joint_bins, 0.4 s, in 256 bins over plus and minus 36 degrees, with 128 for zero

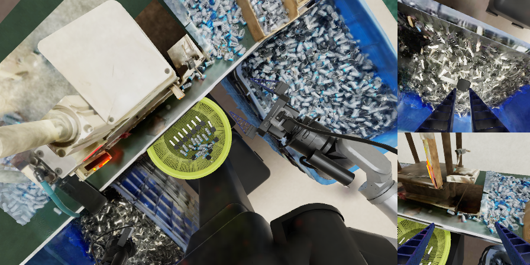R joints 65 -45 -13 -137 6 -16 -46, 240 -324 160, 92 25 -29, 27 -96 2, 103. L joints -36 87 -100 -119 26 41 77, 90 417 -96, -3 11 -99, -93 -38 -1, 24. Camera 324 -236 756, -13 12 -99, -68 -73 0

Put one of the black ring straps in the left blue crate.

128 128 128 128 128 128 128 255 129 131 125 131 127 122 131 0
